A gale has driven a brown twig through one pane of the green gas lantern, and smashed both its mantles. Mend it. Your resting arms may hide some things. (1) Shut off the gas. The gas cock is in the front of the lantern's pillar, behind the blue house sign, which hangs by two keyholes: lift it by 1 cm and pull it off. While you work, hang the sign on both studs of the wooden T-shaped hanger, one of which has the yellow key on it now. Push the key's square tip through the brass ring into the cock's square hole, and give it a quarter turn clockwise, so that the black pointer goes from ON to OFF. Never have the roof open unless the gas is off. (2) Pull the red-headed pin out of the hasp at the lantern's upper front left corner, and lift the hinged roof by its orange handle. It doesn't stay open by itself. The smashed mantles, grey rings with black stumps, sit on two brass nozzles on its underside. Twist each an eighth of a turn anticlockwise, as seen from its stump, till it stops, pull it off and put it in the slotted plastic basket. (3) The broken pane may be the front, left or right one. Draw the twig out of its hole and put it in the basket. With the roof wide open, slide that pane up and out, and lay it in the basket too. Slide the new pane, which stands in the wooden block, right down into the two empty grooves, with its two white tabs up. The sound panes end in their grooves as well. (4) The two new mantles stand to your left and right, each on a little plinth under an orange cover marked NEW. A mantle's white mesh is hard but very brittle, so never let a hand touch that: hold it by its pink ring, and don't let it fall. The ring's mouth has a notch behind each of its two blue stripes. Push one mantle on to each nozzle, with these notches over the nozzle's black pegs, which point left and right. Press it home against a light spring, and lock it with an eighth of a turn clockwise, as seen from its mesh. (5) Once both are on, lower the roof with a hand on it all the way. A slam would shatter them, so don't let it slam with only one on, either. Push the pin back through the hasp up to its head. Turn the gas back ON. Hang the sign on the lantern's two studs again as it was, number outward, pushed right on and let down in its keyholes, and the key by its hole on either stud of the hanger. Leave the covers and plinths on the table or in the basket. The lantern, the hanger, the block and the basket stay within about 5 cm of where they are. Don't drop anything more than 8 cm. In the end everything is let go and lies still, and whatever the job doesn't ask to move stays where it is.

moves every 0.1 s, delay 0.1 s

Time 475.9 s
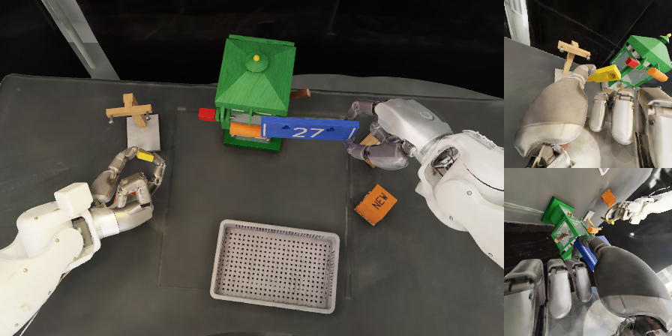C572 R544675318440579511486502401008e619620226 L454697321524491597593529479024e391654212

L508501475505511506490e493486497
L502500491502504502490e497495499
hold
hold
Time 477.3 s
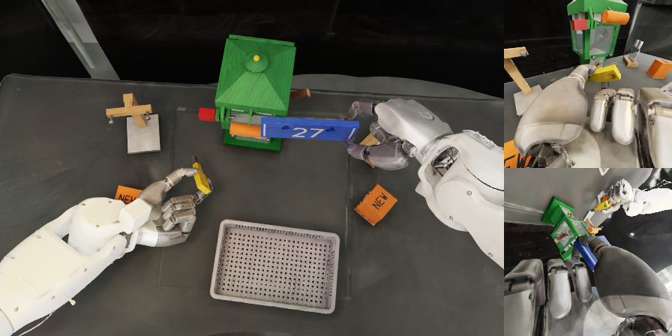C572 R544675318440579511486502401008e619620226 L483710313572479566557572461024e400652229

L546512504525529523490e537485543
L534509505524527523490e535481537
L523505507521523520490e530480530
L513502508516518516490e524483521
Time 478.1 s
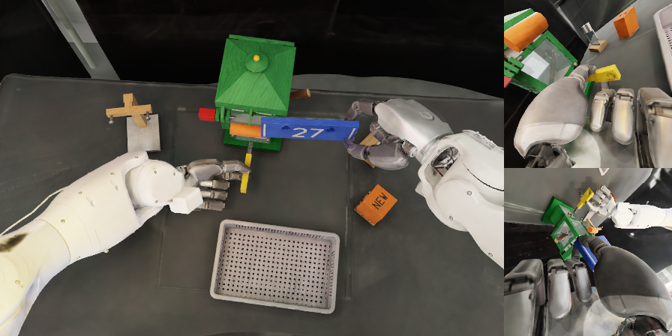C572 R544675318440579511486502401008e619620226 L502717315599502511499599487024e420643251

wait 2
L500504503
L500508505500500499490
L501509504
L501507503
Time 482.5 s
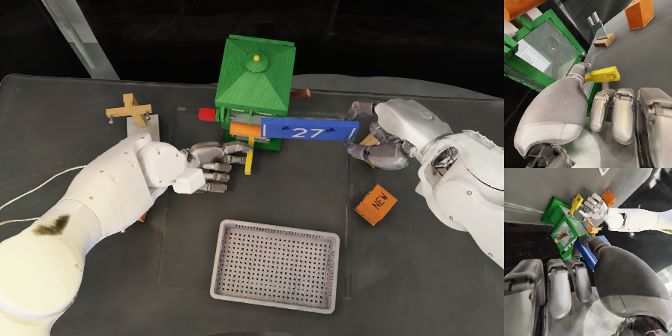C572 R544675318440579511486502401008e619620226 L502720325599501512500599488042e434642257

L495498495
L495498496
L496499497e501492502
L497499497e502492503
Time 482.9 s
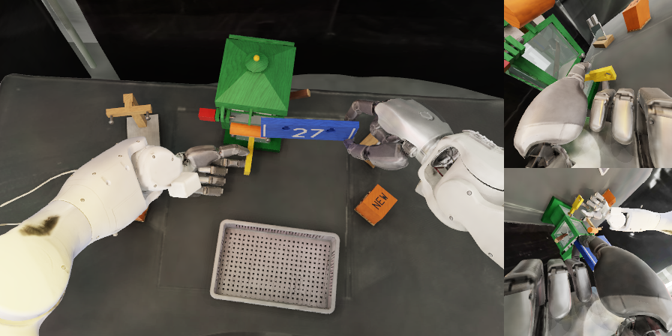C572 R544675318440579511486502401008e619620226 L500719323599501512500599488042e431640257

L499498497
L497498498
L497498498
L498499497
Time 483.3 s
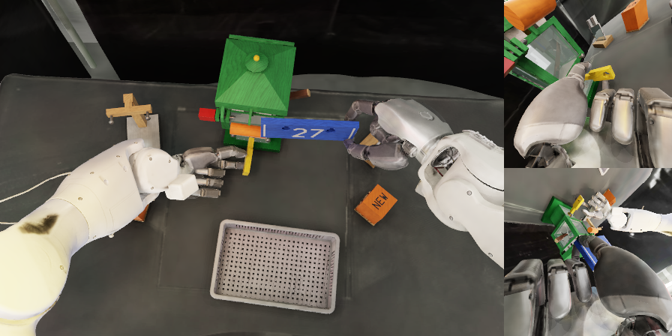C572 R544675318440579511486502401008e619620226 L499719322599501512500599488042e430637257

L498499497
L497499498
L497499498
L498500497e503494502
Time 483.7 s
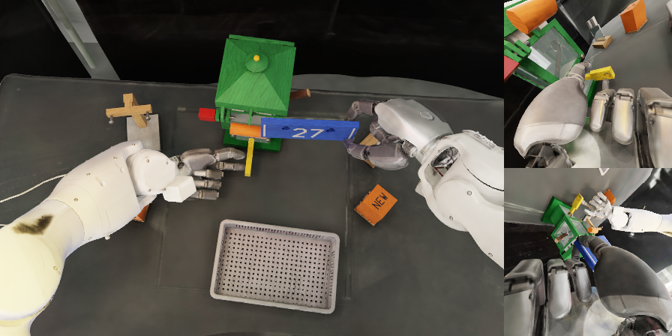C572 R544675318440579511486502401008e619620226 L498718321599501512500599488042e429636257

L498500498e504493502
L499498498
L498498497
L498499497
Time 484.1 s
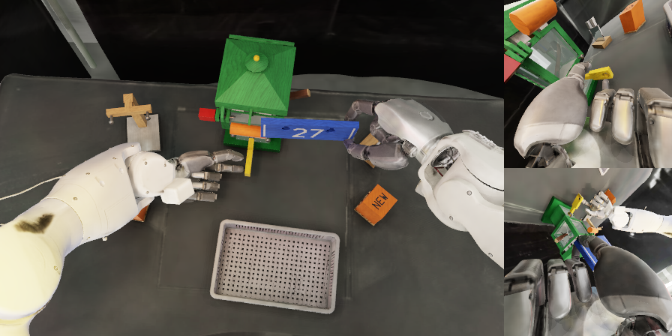C572 R544675318440579511486502401008e619620226 L497718320599501512500599488042e429634257

L498499498
hold
hold
hold
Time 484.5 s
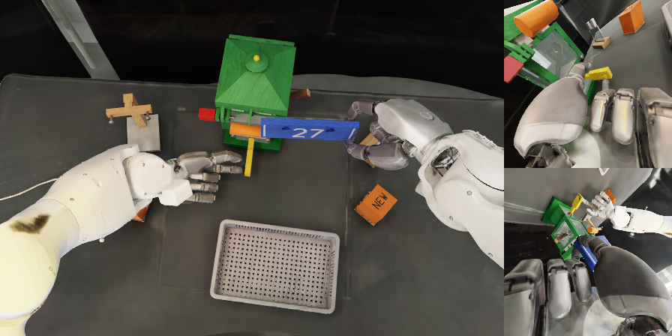C572 R544675318440579511486502401008e619620226 L497717319599501512500599488042e428633257

hold
L500499500501501501500e500498500
L501493498504504506500e499489501
L502485496508508511500e497476501
L500477496512510515500e496465500
L498471494516512518500e494457497
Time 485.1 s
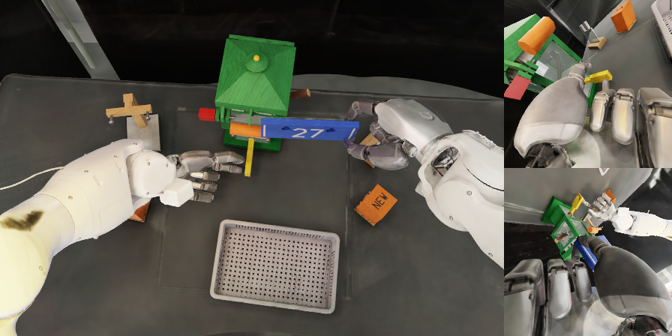C572 R544675318440579511486502401008e619620226 L497714318599513504487599497042e427626257

L496464494520514520500e493452493
L494459494524515520500e493450489
L494455494527515518500e492451485
L495454493527514516500e492454481
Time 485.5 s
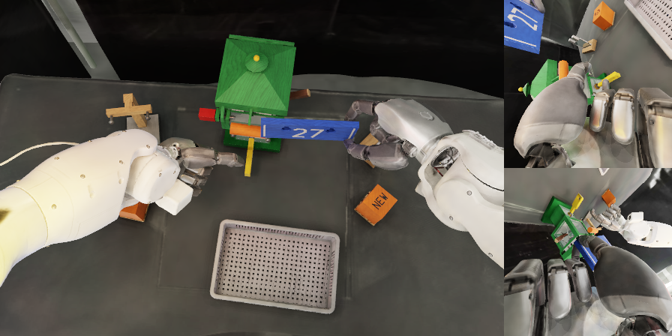C572 R544675318440579511486502401008e619620226 L495699314590542492462587532042e425606254

L497456492525513514500e493460480
L500461492522512510500e494468481
L501469493518509507500e495477484
L501481496511505504500e497486490
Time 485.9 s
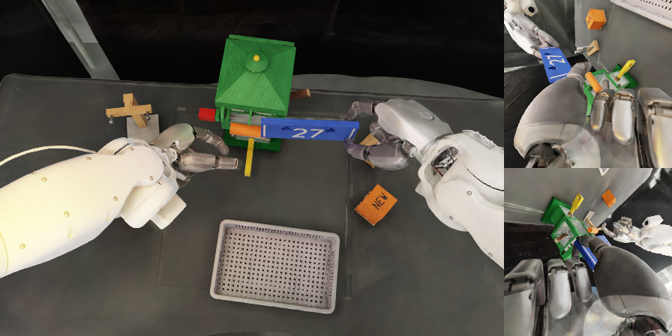C572 R544675318440579511486502401008e619620226 L494683311579561495457561566042e422591247

L501493499504502501500e499495496
L500499499
hold
hold
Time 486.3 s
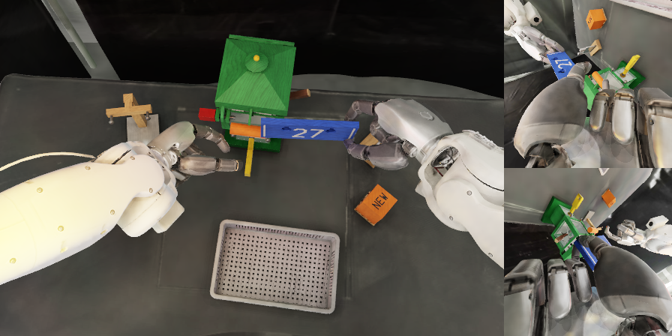C572 R544675318440579511486502401008e619620226 L494680310578563496458556571042e422588245

hold
L502497504504504503500e507496501
L508490514513515509500e523487503
L515482521523527517500e541479503
L519477521527535523500e553474499
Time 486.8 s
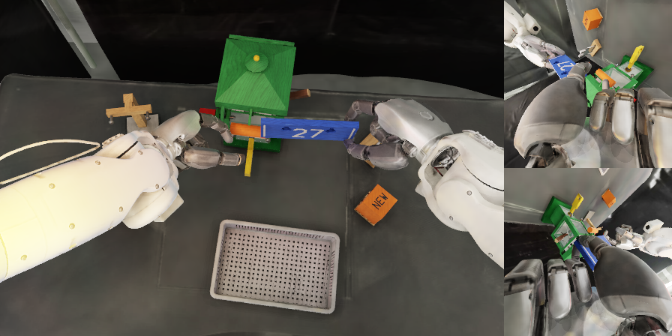C572 R544675318440579511486502401008e619620226 L496677315570571494465541584042e428585245

L518477517525538525500e557475495
L514480511520533524500e551481492
L508487505512520517500e533489493
L503495501504508507500e513496497
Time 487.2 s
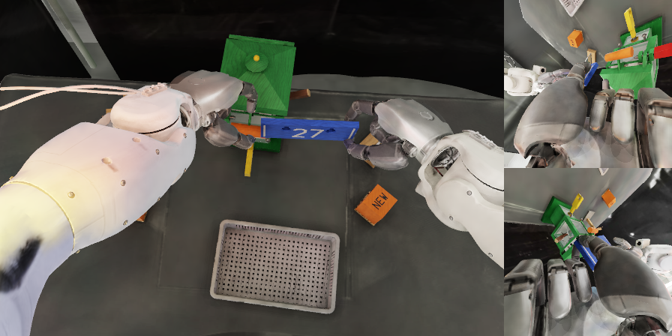C572 R544675318440579511486502401008e619620226 L501669322541591494502506600042e447576244

hold
hold
hold
hold
L503503499501499499488
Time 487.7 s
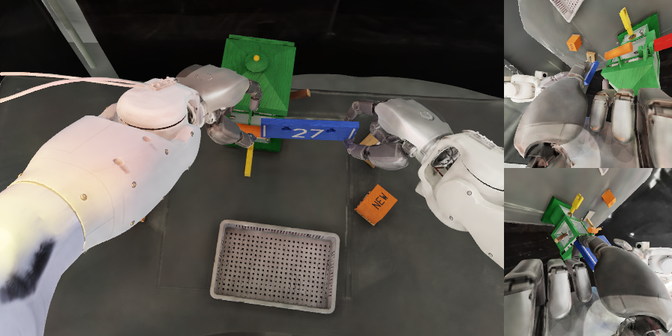C572 R544675318440579511486502401008e619620226 L501667322535593494508503600042e451575243

L506504497503498499488
L506504497503498499494
L505503498503499499500e490504503
L503502499e486505504
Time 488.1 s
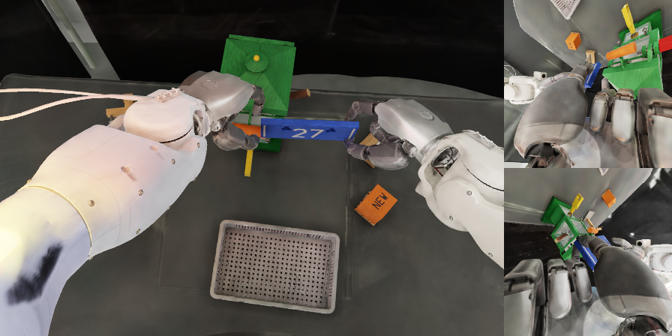C572 R544675318440579511486502401008e619620226 L504669321536593498507499600032e451575243

L502502500
L504502500
L505502500
L504502500
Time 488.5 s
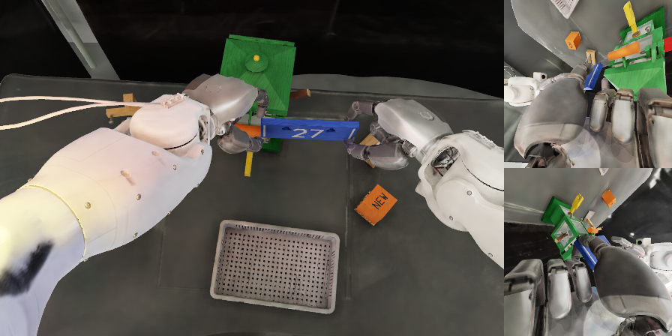C572 R544675318440579511486502401008e619620226 L505670321537593499506498600032e448577244

L504502500e493505504
L504501501e491505504
L501501501
L502501500
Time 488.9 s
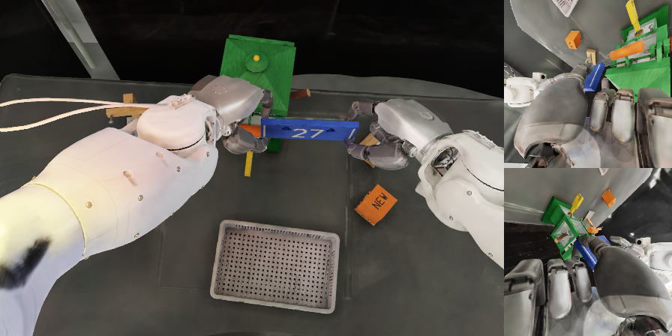C572 R544675318440579511486502401008e619620226 L507670321537593499506498600032e447578245

L502502500
L503502500
L503501500
L503501500e494504503
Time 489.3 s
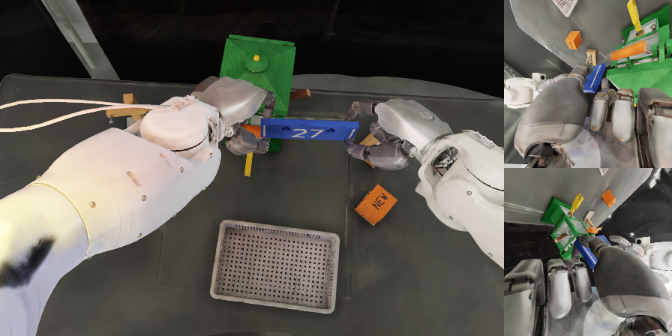C572 R544675318440579511486502401008e619620226 L508671321537593499506498600032e447579246

L503501500e493505503
L502502500
L503502500
L503501500
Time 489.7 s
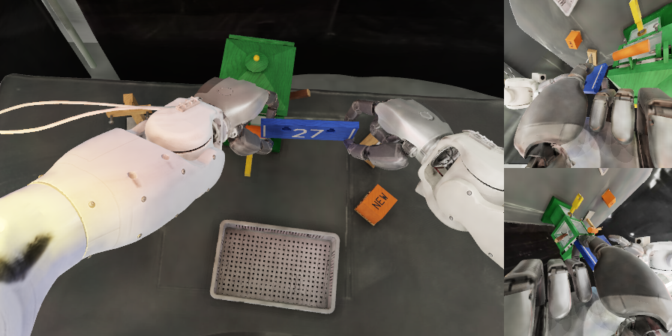C572 R544675318440579511486502401008e619620226 L509672320537593499506498600032e446580247

L502500501500500500469
L500500501500500499469
L500500500500500499495
L500500500500500500494
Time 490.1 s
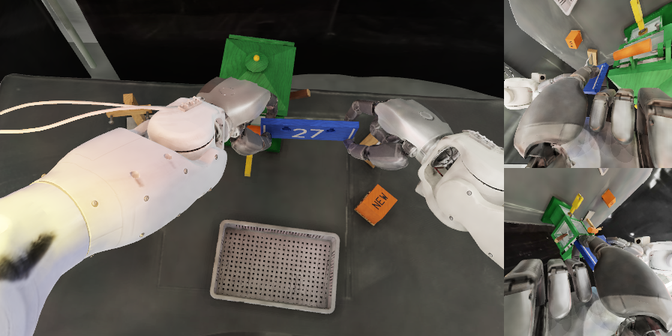C572 R544675318440579510486502401008e619620226 L509672321537593499506498600008e446580247

L500500500500500500494
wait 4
R500500500500500500526
R500500500500500500526
R500500500500500500519
hold
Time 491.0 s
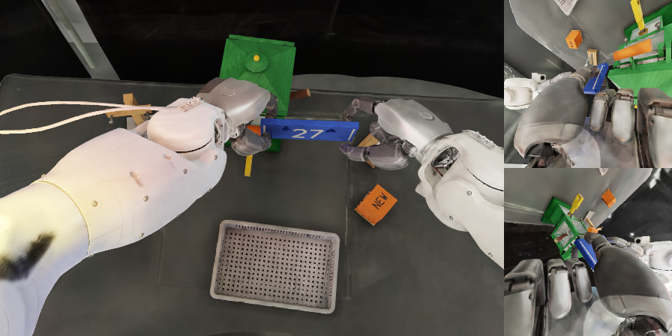C572 R544675318440579510486502401028e619620226 L509672321537593499506498600008e446580247

hold
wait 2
R504498499
R508496499
R509496499
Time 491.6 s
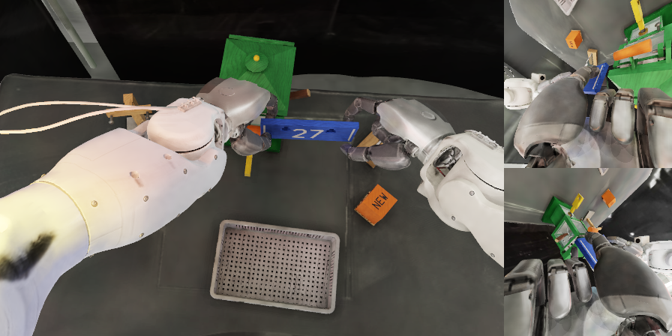C572 R544675318440579511486502401030e620620226 L509672321537593499506498600008e446580247

R508497499
R508497499
R507497499
R506498499
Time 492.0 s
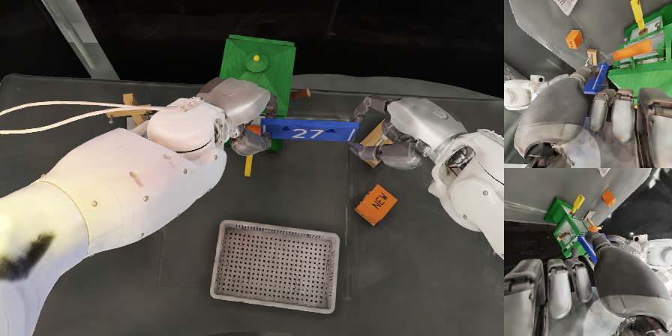C572 R548673318440579511486502401030e621620223 L509672321537593499506498600008e446580247

R506498499
R505498499
R504498500
R504498500
